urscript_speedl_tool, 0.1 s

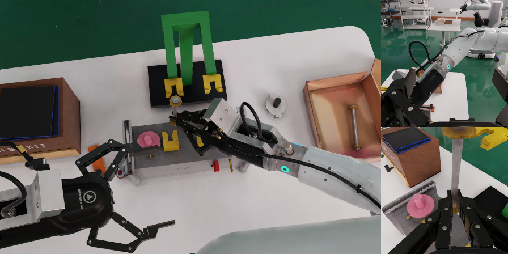R -32 760 298, -79 41 46, 50 0 87, 8. L -28 518 103, 97 9 24, 24 0 -97, 103. Camera 980, 0 94 34, 100 0 0

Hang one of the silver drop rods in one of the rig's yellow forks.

speedl(in_tool([0.020, 0.065, 0.046, 0.00, 0.00, 0.00]), a=5) # right
rq_move(255) # right
speedl(in_tool([0.000, 0.000, 0.000, 0.00, 0.00, 0.00]), a=5) # left
rq_move(0) # left
